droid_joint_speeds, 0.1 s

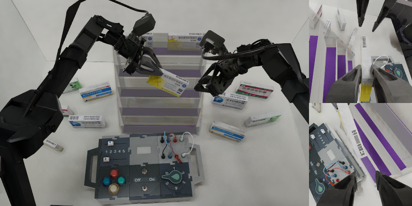R joints 9 4 7 35 68 -57, 395 -114 306, 12 58 -81, 85 -48 -22, 26. L joints -15 27 -21 -57 89 78, 425 10 329, -24 -80 -55, -96 11 26, 12. Camera 14 7 862, 49 2 -87, 3 -100 0

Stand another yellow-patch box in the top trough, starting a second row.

[0.16, -0.16, 0.26, -0.36, -0.62, 0.68, 0.59, 0.19, 0.20, -0.44, -0.18, 0.20, 0.00, 0.90]
